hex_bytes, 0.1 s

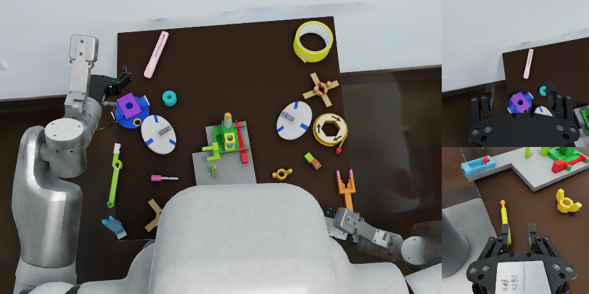R 187 1245 195, -86 38 34, 36 -2 93, 26. L -228 987 447, 6 59 81, 100 2 -9, 70. Camera 1291, 0 96 28, 100 0 0

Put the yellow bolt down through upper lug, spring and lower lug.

7D57EC7CA82F7E57ECA0F800800800800800800000
